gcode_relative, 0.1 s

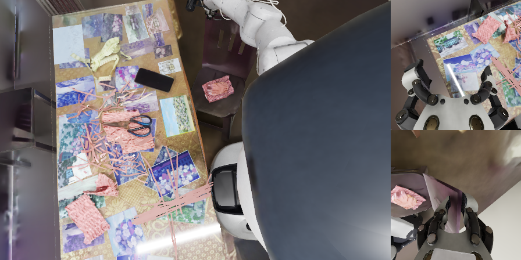R 95 -878 12, -1 -45 -89, -34 -84 43, 25. L 459 343 197, 78 -22 -59, -29 -96 -2, 121. Camera 226 1 891, -2 -28 -96, -100 6 0

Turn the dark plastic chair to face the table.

T1 G91 G1 X-3.1 Y1.4 Z-0.6 A0.3 B0.0 C-3.6 S14.5
